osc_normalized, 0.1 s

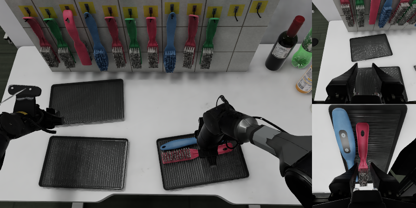R 252 -111 53, -3 7 -100, -99 -14 2, 33. L 310 336 169, 56 -4 -83, -7 -100 1, 38. Camera -6 -2 853, 46 4 -89, 3 -100 -3

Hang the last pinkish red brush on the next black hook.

[-0.003, -0.002, -0.017, 0.003, -0.002, 0.002, 0.34, 0.000, 0.000, 0.000, 0.000, 0.000, 0.000, 0.24]
